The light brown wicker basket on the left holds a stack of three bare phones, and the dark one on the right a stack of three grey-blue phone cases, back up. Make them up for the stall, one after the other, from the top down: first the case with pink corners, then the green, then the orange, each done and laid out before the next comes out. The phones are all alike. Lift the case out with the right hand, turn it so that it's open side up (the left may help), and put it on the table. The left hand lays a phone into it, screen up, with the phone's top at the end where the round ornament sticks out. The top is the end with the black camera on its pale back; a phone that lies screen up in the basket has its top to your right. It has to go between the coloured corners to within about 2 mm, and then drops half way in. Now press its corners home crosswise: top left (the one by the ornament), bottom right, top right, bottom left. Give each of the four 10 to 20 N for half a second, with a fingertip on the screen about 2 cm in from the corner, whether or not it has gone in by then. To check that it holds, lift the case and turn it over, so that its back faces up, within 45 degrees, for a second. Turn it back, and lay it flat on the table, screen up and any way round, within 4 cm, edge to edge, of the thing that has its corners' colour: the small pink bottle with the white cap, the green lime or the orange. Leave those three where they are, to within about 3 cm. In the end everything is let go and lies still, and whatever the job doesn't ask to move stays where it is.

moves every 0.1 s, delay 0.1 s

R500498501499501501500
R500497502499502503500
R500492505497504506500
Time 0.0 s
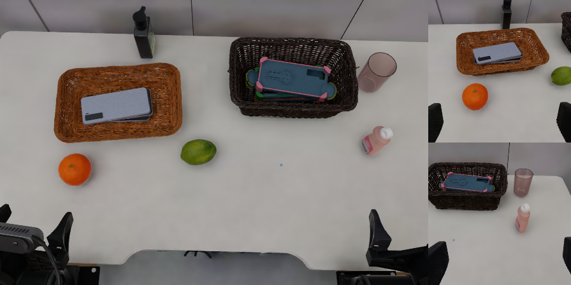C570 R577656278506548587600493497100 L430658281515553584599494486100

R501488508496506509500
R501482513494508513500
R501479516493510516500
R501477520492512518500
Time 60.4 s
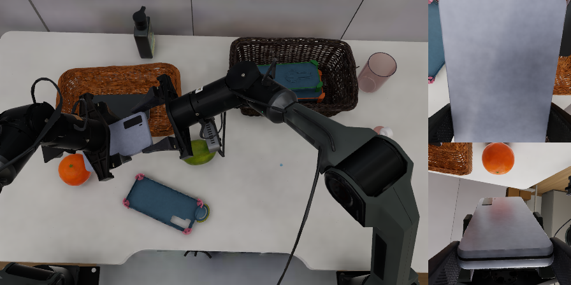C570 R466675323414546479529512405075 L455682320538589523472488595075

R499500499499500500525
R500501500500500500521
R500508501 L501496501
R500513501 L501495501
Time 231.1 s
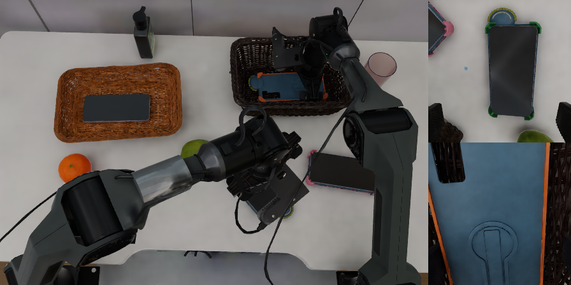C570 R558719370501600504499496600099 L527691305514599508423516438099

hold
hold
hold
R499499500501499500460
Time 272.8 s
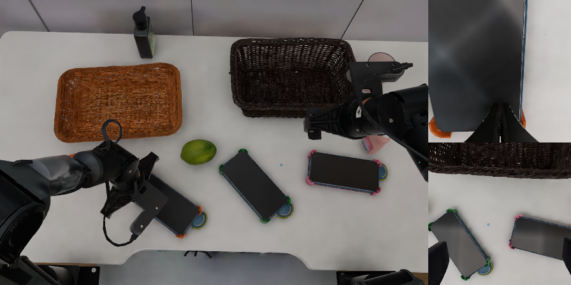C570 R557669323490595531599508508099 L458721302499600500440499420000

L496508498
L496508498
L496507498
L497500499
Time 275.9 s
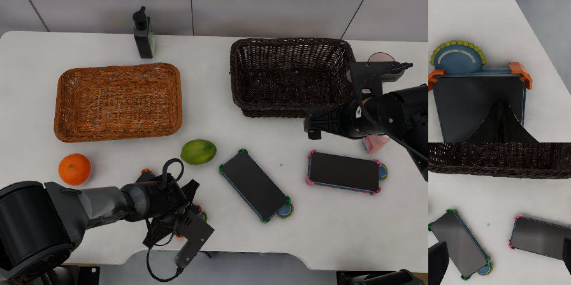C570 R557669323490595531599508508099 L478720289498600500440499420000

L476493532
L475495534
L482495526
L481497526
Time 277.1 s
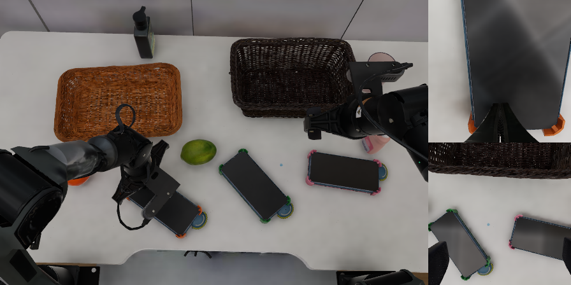C570 R557669323490595531599508508099 L463721309498600499440498420000

L499511502
L499511502
L499511502
L499511502
L500502503
L501493505
L506486500501500500540
L510480496501500500540
L518465487501500500540
L524454478500500500540
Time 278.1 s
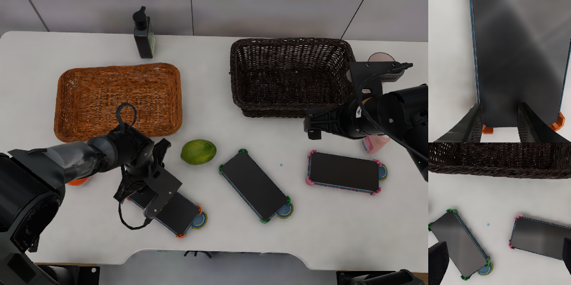C570 R557669323490595531599508508099 L466716308499600500440499420044

L524448470500499500540
L522447466500499500540
L515456469500499500524
L510465475499499500509
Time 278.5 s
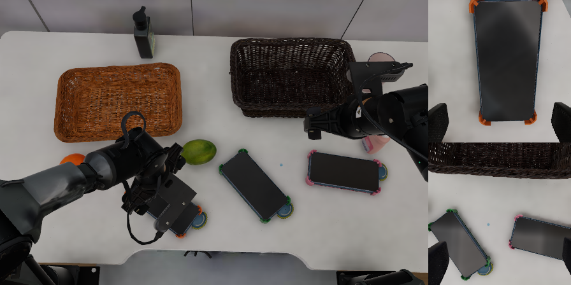C570 R557669323490595531599508508099 L473701298499600501439500421098

L504479485
L502488493
L501493497
L502494498
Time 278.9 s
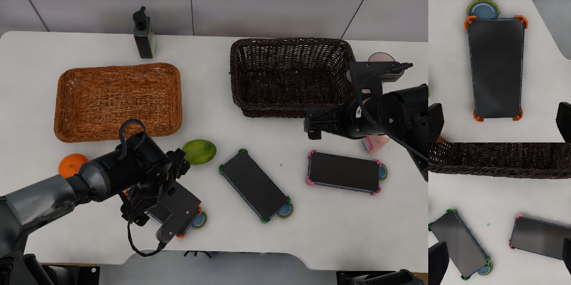C570 R557669323490595531599508508099 L474697295498600500440499420099

L502495498
L502495498
L501496498
L501497499
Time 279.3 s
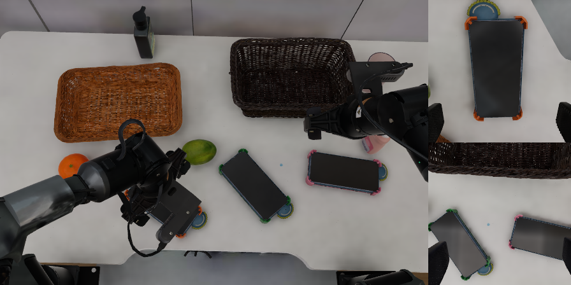C570 R557669323490595531599508508099 L474696295498600500440499420099

L501498499
hold
hold
hold
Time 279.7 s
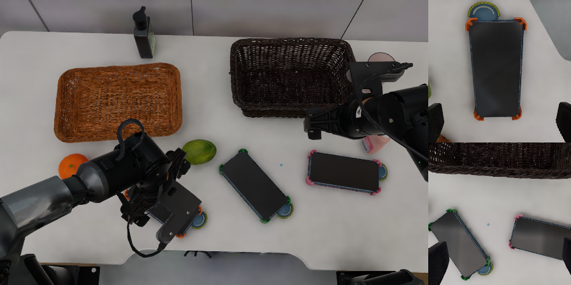C570 R557669323490595531599508508099 L474695295499600500440499420099

hold
L501509501
L502517502
L502531502
L501543502
L501546502
L501543502
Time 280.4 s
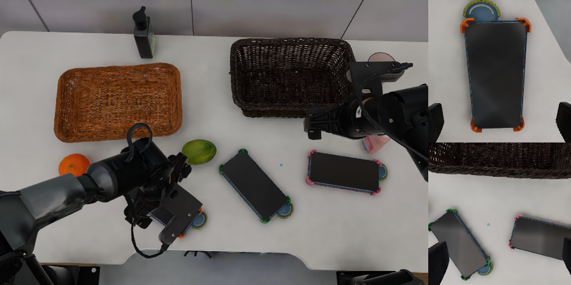C570 R557669323490595531599508508099 L474706295498600499440498420099

L500538502
L500533501
L499528500
L498524500
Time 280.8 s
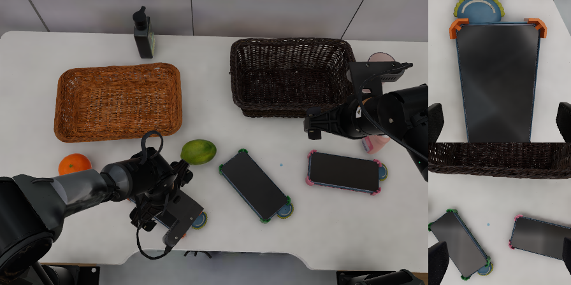C570 R557669323490595531599508508099 L475716295498600500440499420099

L498519500
L498516500
L498514500
L498514499
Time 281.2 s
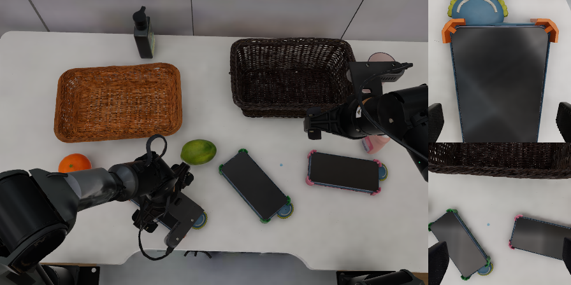C570 R557669323490595531599508508099 L475720295499600500440499420099

L497514499
L497515499
L497513499
L497510499
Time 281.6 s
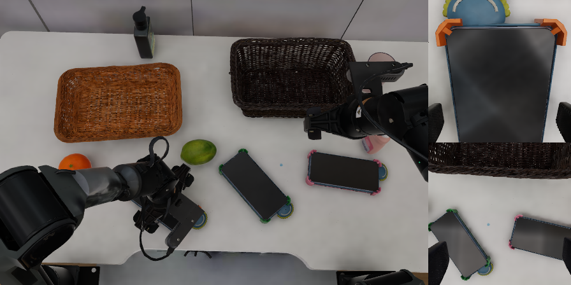C570 R557669323490595531599508508099 L475723295499600500441499420099

L497507499
L497506499
L497506499
L497505499
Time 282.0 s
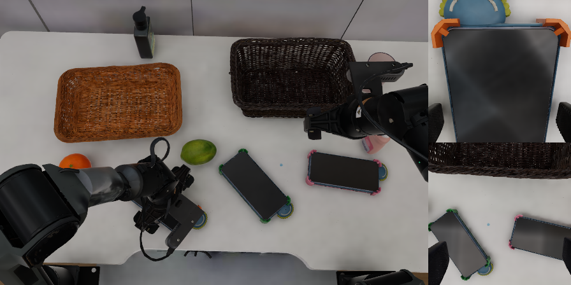C570 R557669323490595531599508508099 L475724295498600500440499420099

L498503500
hold
hold
hold
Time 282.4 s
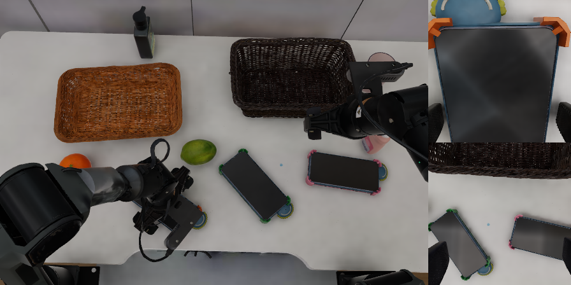C570 R557669323490595531599508508099 L475725295498600500440499420099

hold
L500500500500500500460
L500500500500500500460
L500500500500500500460
L500500500500500500460
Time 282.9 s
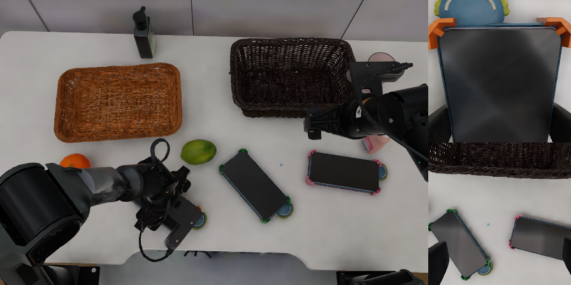C570 R557669323490595531599508508099 L475725295499600500440499420079

L500500500500500500460
L500500500500500500460
L500494500
L500487500
L502473502
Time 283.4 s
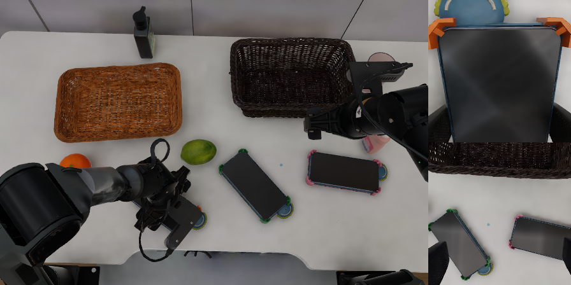C570 R557669323490595531599508508099 L475724295499600500440499420079

L503459503502500499490
L509452509505500495490
L513451515508500492490
L520457522512499488490
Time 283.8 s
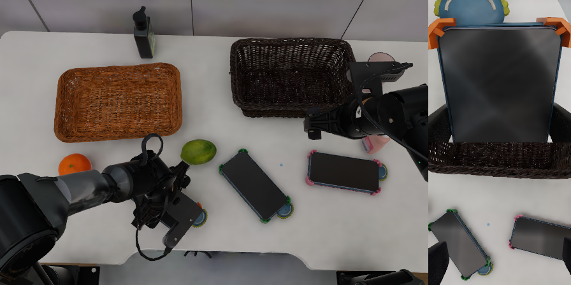C570 R557669323490595531599508508099 L476713296502600502440503420079

L524463527515499485490
L527465532517499482490
L530464535519498480490
L530460536521498479490
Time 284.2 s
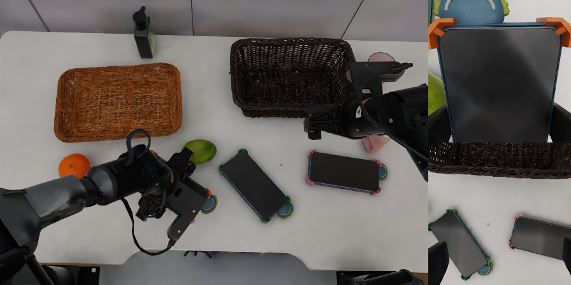C570 R557669323490595531599508508099 L483704303517597516443523421079

L530458534521499479490
L527454533521499479490
L526451533521498479490
L524446531521498478490
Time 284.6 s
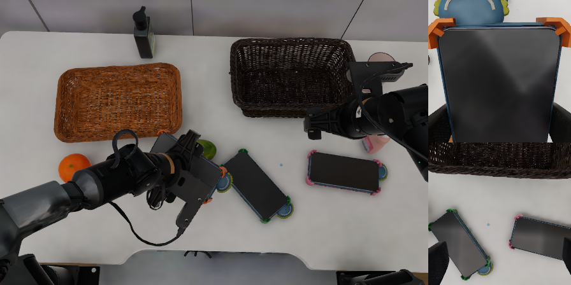C570 R557669323490595531599508508099 L491694312536587533452548427079

L523442530522499478490
L520438528522499478490
L519435526522498477490
L516431523522498477490
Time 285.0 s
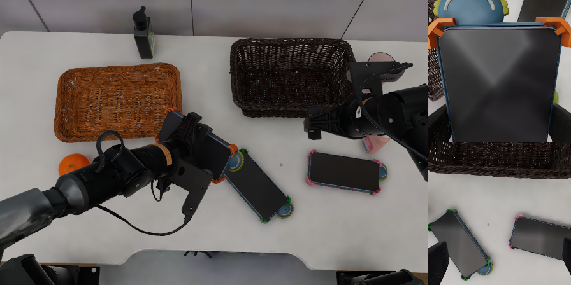C570 R557669323490595531599508508099 L496681319551571548464569437079

L514428522523498477490
L510425519523498477490
L508423516523498477490
L504420513523499477490
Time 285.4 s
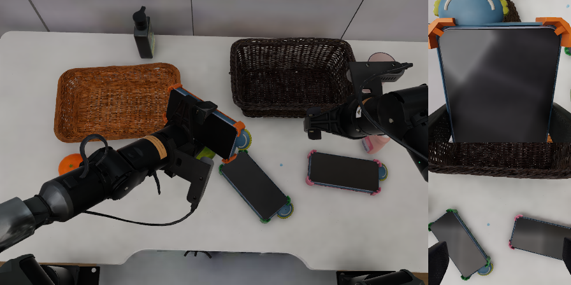C570 R557669323490595531599508508099 L499665324562549561481585451079

L502418510524499477490
L499416506524499476490
L496415502525499476490
L491414498525498476490
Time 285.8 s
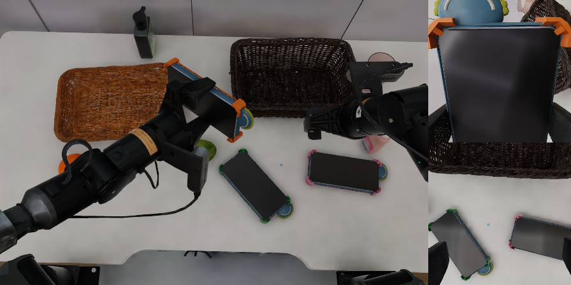C570 R557669323490595531599508508099 L499647327569523569499595469079

L488414495525498476490
L484414492525498476490
L481414489525498476490
L477415484525499476490
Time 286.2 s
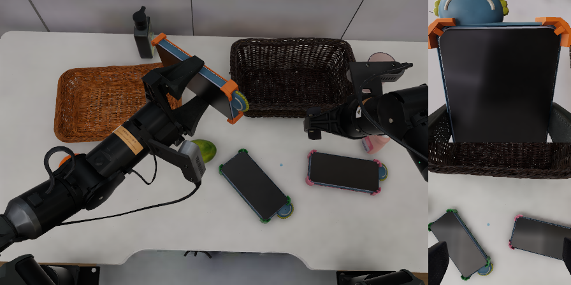C570 R557669323490595531599508508099 L496628326569494572519597489079

L475415480525499477490
L471417475525499477490
L469420471525499477490
L466423467526499477490
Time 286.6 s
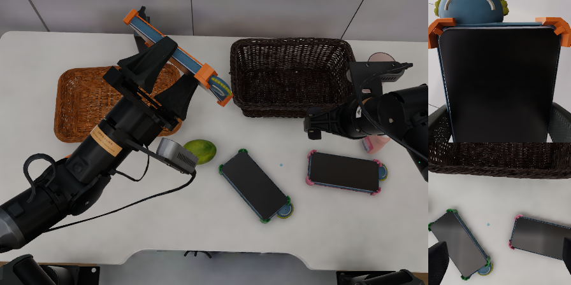C570 R557669323490595531599508508099 L489608322564466569539592509079

L464426464526499477490
L461429461526499477490
L458432458526499478490
L459440458524499480490
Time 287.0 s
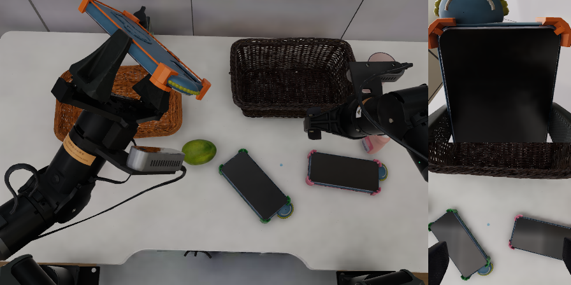C570 R557669323490595531599508508099 L480591314553440560556578528079

L462446459522499481490
L470458465517500485490
L476467472514500488490
L483476480510500492490
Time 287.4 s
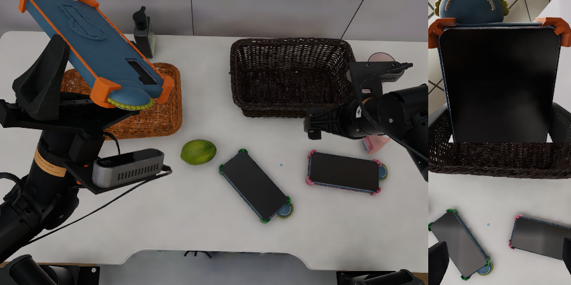C570 R557669323490595531599508508099 L471580306543425550566564540079

L487482485507500494490
L490484487506501495490
L491485488505501495490
L491485488505501495490
L491485488505501495490
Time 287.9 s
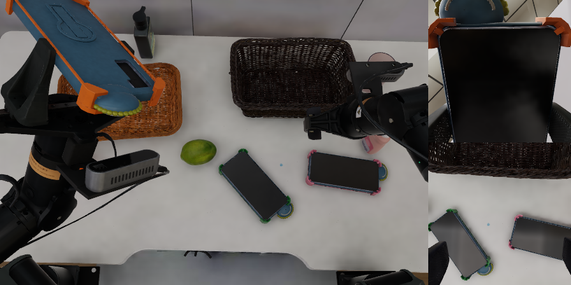C570 R557669323490595531599508508099 L470579305542423548567562541080

L492486490505500496490
L494490493503500497490
L497493496
L499497499
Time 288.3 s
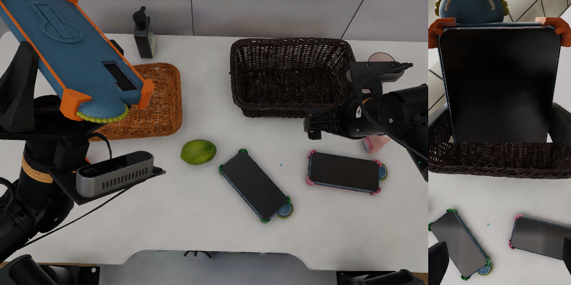C570 R557669323490595531599508508099 L468576303539420545569558544079

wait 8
L503504504499500502490
L506507507497500503490
L512516516493500506490
L518525524489500510490
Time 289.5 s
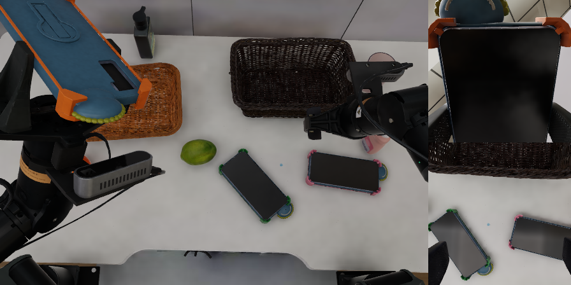C570 R557669323490595531599508508099 L468576303539420546569559543079

L522533531485499513490
L524537533483499514490
L521535529485499513490
L519537527486499512490
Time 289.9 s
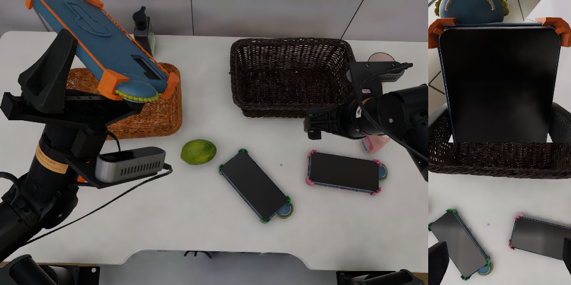C570 R557669323490595531599508508099 L475586312549434557559573533079

L517538527486499512490
L514535524487499511490
L513539524486499512490
L514541523485499512490
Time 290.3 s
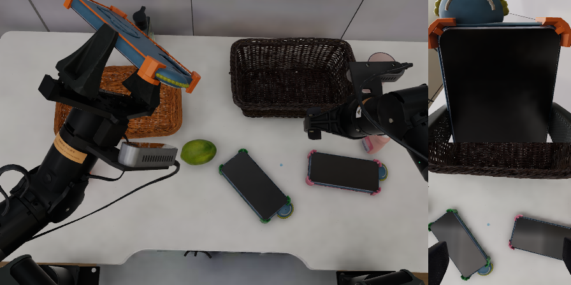C570 R557669323490595531599508508099 L480596319555449566550584523079

L512539520486499511490
L511541519486499512490
L509543519486499512490
L507540517487499511490
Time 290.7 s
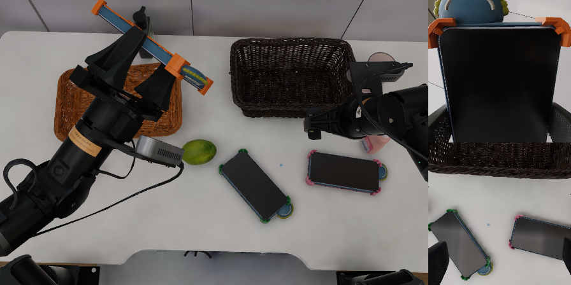C570 R557669323490595531599508508099 L484608324560467573538592510079

L506542516486499511490
L506544515485499511490
L505540512487499510490
L503543511486499511490
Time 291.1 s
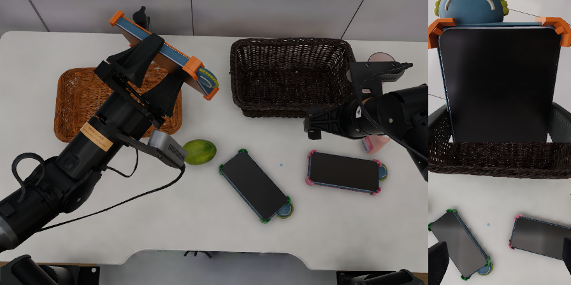C570 R557669323490595531599508508099 L487621329563486577526596496079

L501544511486499511490
L500540510487499510490
L499543508487499510490
L499545506486499511490
